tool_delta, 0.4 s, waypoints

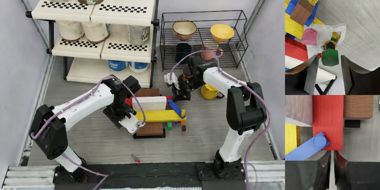R 141 867 519, -70 71 -3, -3 1 100, 5. L -126 822 416, -1 100 0, -72 -1 -70, 43. Camera 953, -1 85 53, 100 1 0

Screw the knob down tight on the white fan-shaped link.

R500499500499499500501 L499501498499500499501
